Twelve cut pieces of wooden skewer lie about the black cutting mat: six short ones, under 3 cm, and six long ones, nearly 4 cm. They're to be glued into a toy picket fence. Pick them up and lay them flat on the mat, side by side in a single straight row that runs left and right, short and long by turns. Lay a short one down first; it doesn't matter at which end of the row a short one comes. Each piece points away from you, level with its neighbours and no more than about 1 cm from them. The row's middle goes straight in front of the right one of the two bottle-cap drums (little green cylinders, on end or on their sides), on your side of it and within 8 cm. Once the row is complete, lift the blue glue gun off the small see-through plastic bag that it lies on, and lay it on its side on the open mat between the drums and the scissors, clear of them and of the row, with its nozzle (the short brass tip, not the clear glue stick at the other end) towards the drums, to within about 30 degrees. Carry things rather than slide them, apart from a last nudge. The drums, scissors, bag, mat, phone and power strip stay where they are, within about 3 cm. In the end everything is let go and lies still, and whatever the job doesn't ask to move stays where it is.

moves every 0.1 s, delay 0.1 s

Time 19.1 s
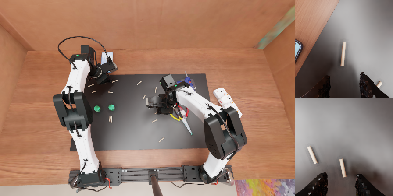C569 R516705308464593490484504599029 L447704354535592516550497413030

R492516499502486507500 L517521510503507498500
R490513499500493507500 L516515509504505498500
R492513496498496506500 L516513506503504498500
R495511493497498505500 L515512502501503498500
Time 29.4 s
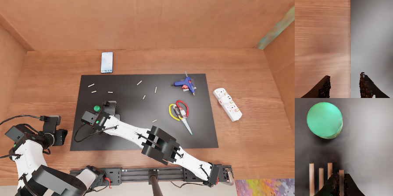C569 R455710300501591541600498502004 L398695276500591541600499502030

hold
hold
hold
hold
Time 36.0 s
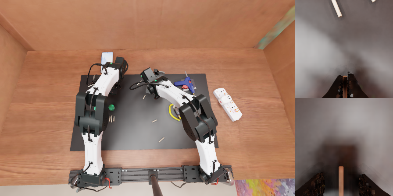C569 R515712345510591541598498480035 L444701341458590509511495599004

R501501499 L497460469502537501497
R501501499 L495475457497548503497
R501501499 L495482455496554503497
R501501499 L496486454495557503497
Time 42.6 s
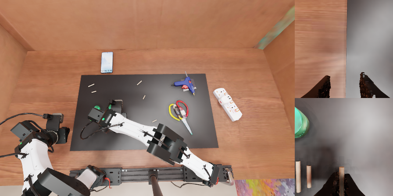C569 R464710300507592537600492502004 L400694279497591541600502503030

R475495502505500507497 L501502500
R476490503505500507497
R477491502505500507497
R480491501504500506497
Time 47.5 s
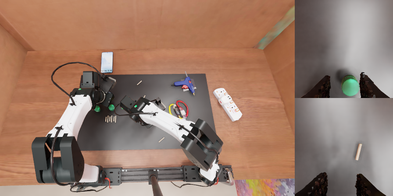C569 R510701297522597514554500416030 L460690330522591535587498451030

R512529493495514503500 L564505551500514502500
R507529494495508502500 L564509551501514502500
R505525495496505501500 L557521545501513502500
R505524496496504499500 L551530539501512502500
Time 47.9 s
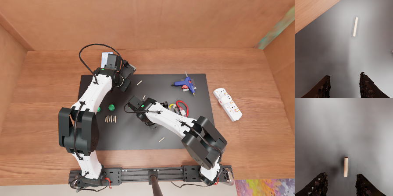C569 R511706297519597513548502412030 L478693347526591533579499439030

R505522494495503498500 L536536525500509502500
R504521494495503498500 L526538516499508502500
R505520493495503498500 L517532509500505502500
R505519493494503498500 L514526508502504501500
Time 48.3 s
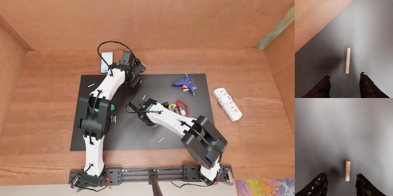C569 R511708297518597514548503412030 L486705353527592528575498434030

R505518493494503497500 L512520504502503501500
R504517493494503497500 L511517502502503501500
R503517493495502497500 L509515500
R502513495496502498500 L508514498
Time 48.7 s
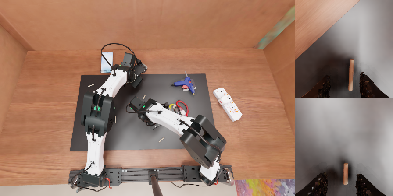C569 R512711296520597511547500412030 L487709356528591531575499434030

R501506497 L507513496
R500502499 L507512495
L507510495
L507510494499502502500
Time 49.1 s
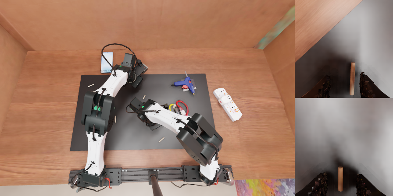C569 R512712296521597509545498411030 L488709356528591531575499434030

L507510494499502502500
L506510494499502502500
L504510495
L500509496
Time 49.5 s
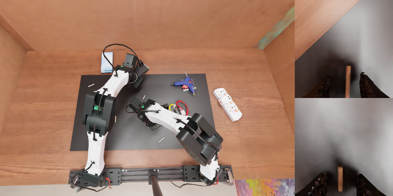C569 R512712296521597509545498411030 L490710356529591531574500432030

L498507497
L498504498
hold
hold
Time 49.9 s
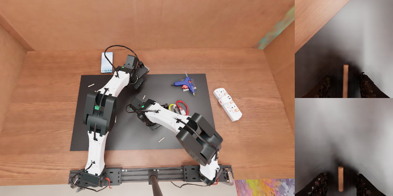C569 R512712296521597508545498411030 L489712355528591530574500432030

hold
L500500499500500500470
L500500499500500500470
L499501499499500500490
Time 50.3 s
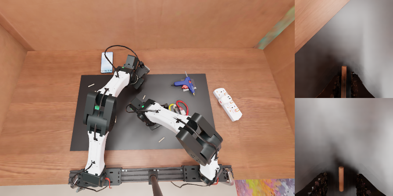C569 R512712296521597509545498411030 L490712355529591530573499432004

L497500499
L498500500
hold
L500476504505500499497
L502451509510500497497
L496439503509498498497
L492427498509496497497
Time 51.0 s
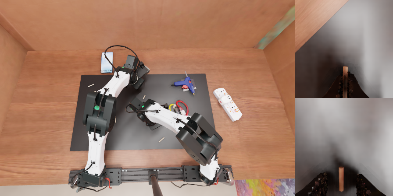C569 R512712296521597509545498411030 L489709354527591531573501432004

L478434482507489497497
L465448468505483497497
L452466459503477497497
L447474458503475497497
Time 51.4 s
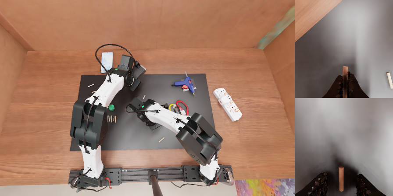C569 R512712296521597509545498411030 L481697342524591535580502440004

L446478456503474497497
L447479455503473498497
L448479456504473498497
L448481457504473498497
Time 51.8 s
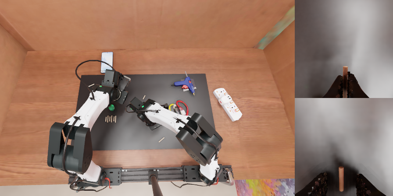C569 R512712296521597509545498411030 L464695323514592536592501462004

L447484457504473498497
L448487456504474498497
L454499460504477498497
L459511465503479498497
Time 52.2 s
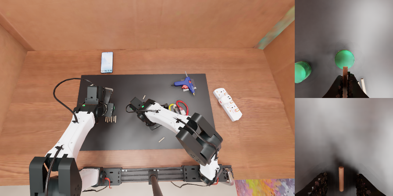C569 R512712296521597509545498411030 L447695306504592538599501487004

L471521477503485499497
L480523486503489499497
L493518496504493499497
L501515501503495499497
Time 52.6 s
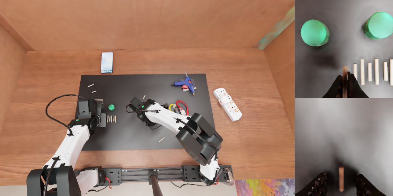C569 R512712296521597509545498411030 L440705298499592539600501499004

L504512504502497499497
L505509504502497499497
L506504505503498499497
L506501505503498499497
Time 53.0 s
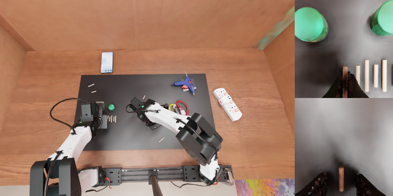C569 R512712296521597509545498411030 L441710297499592539600501501004

L504499505503498499497
L502497505503498499497
L501496506503498499497
L501495506503499499497
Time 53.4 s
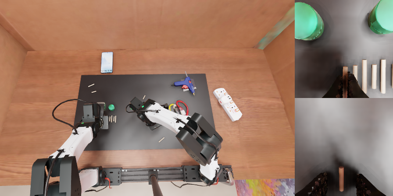C569 R512712296521597509545498411030 L441711297498592539600501501004

L501495506503499499497
L502495506503499499497
L502495506
L501496504
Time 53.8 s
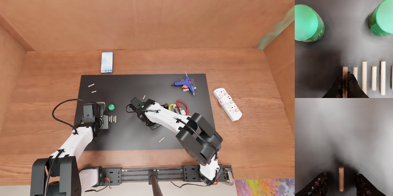C569 R512712296521597509545498411030 L441711298498592540600501502004

L501496504
L501496503
L501496503
L501497503
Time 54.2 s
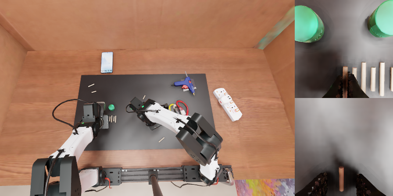C569 R512712296521597509545498411030 L441710298498592540600501503004

L500497503
L500497503
L500497502
L500497502
L500498502
L500499502
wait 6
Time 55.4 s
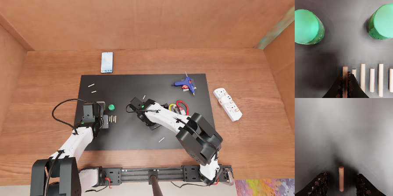C569 R512712296521597509545498411030 L441710299498591541600501503004

hold
hold
hold
R500500500500500500470 L500500499499500500514
R500500500500500500470 L500501499499500500506
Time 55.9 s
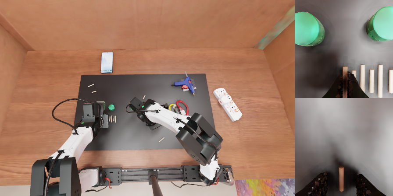C569 R512712296521597509545498411009 L441709299498591541600501503006

R501501499500500500492
L500502498
L500502498
R502501498 L500502498
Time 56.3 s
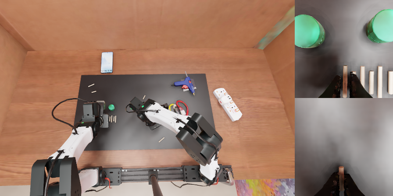C569 R512712296521597509545498411004 L441709299498591541600501503009

R501501498 L500502498
R495476504505500506497 L499480506508500500500
R489451510511500512497 L499459514516500501500
R483450509510495511497 L496447520515505501500
R480461505506490507497 L493449519508511501500
R465483502501477500497 L487465530502527501522
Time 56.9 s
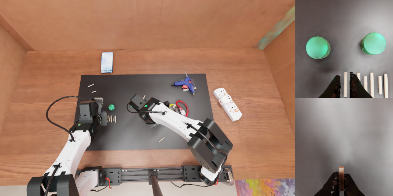C569 R508701299511598517547510412004 L441697304499587550600502500009

R448491499500465497497 L480476541500541502522
R434497498499455495497 L478490549498554502512
R434501497499451493497 L481496550499562502500
R433501498499449493497 L481500553502566501500
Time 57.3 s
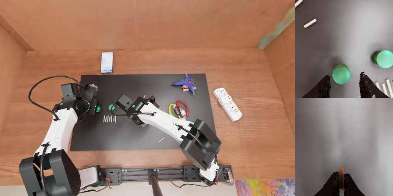C569 R490698299507598520577508436004 L431692317517591537592499461030

R433499498499447493497 L480502554504567500500
R439501498499451494497 L480514549506561500500
R446503497499456495497 L480524544508555500500
R462512497499467496497 L486531530508541499500
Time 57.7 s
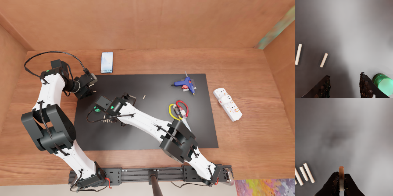C569 R468699300503598522599501483004 L423698335536592515549495413030

R472519496499475497497 L489534521507530499500
R482523495498484498497 L495530509505518498500
R484523495498491499497 L500526504504510497500
R484519496499495500497 L502521501503504497500
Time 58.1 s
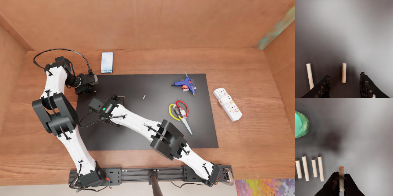C569 R465705300504598520600496498004 L421706339538592510531498405030

R484515496500497502497 L504519499501502497500
R486510496500497502497 L505519493498501496500
R488507496 L505518493498500496500
R491506496 L504516493498500495500
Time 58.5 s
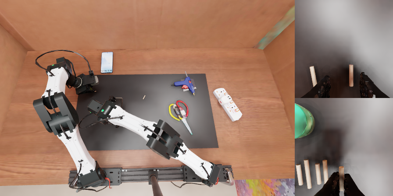C569 R462709300503598521600497500004 L421708340537592513530501405030

R492504496 L505514492497500495500
R493503496 L505512493497500496500
R493502496 L505511493498500496500
R493502496 L504510493498500496500
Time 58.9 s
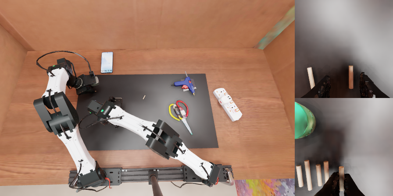C569 R462709299503598521600497500004 L421710340537592512530501405030

R493502496 L504510493498500496500
R493502497 L504507495498500496500
R496502498 L503505497499500497500
R498501499 L501503498
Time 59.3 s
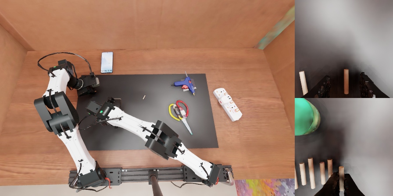C569 R460710299502598521600498501004 L422712339540591511529498404030

hold
hold
hold
hold
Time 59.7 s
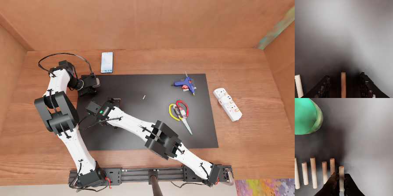C569 R460710299502598520600498501004 L423712338541591510529498404030

hold
hold
hold
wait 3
R501500500500500500514 L500500500500500500470
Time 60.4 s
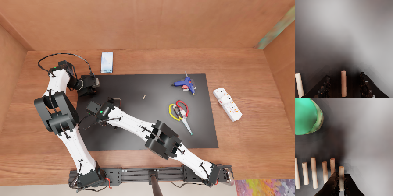C569 R460710299502598520600498501004 L422712338541591511530498404030

R501500500500500500506 L500500500500500500470
L500500500500500500490
hold
hold
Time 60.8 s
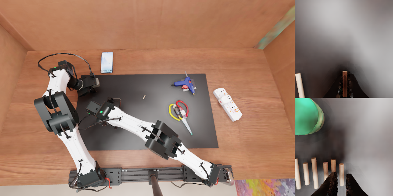C569 R460710299502598520600498501008 L422712338541591511530498404004

hold
hold
R495474503502500505500 L498476506506500502497
R491449505505500510500 L496451512512500505497
R498451502505504510500 L498438506511496504497
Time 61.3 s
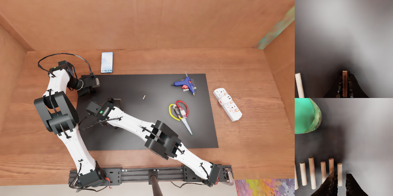C569 R460709298501598520600499501008 L422711338541591511530499404004

R507459498504507508500 L499428501510491504497
R531477486502516504522 L505441484506478502497
R552492477500524500522 L510459468502466500497
R565493471499531499511 L514475456498457497497
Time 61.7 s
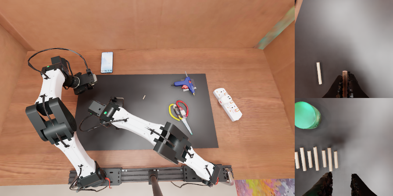C569 R469702294500598521600502492029 L424696335535590525543509410004

R566487472501534501500 L514481453496452497497
R566485473503536502500 L514485452495449496497
R567487473503537501500 L513487453495448496497
R567489474503538500500 L515490454496448497497
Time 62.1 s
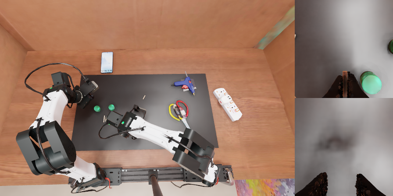C569 R493701282510598517592498461029 L429694318524590536579504439004

R567492474503538500500 L514493455497447497497
R560498478503535500500 L510506460497451498497
R554504481503532500500 L505517465498455499497
R538512488503525501500 L501526475498464500497
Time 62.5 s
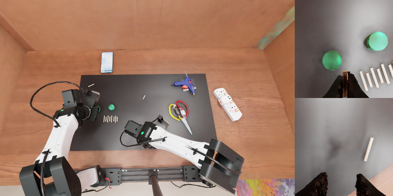C569 R515702270518598513573496432029 L436698302508591540599499483004

R526517493502519501500 L498527482499472501497
R515519500502513501500 L498521493500482502497
R510519503501508501500 L501517497500489502497
R507516505501506500500 L503514500500493502497
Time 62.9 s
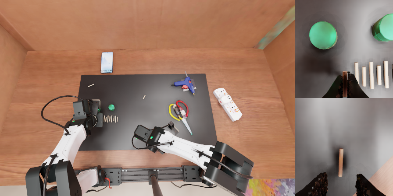C569 R520708269517598513566499425029 L437706299503591541600498499004

R508515504500504499500 L504512499500495503497
R507513502500503498500 L503508500500496503497
R506510501499503498500 L501504501500497503497
R505506501499503498500 L499501502501497503497
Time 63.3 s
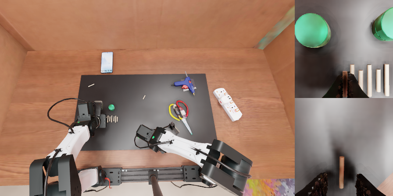C569 R521711270517598513565499424029 L439710299502592540600497501004

R504504502500503498500 L498499502501498503497
R504504502500503498500 L498498501501498503497
R504504502500503498500 L498498502501498503497
R504503502500503498500 L498498502501498503497
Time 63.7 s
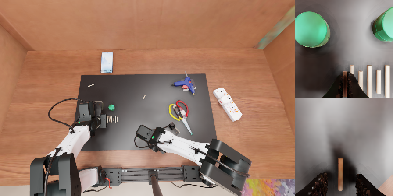C569 R521712270517598512565498424029 L439710299502592540600498501004

R503502502 L498498502501499503497
R502500502 L498498501
R501500502 L499498501
L500498501
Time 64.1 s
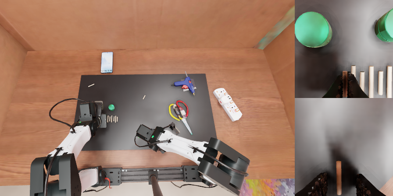C569 R521712270518598512563498422029 L439710299499592540600500503004

L500498501
L500498501
L500498501
L500498501
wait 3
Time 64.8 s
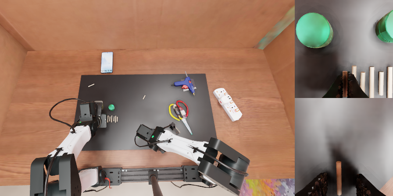C569 R521712270518598512563498422029 L439710299499591541600500503004

hold
hold
R500500501500499500470 L500500500500500500514
R500500501500499500470 L500500500500500500506
R500500498500499500491
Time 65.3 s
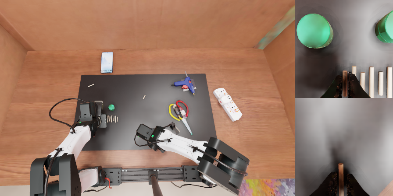C569 R522712271519597513562498422004 L439710299499591541600500503010

R500500497
R500500497
R500500498
R500500498
R492482503504499508497 L500478508508500501500
R485464508508500515497 L499457516517500502500
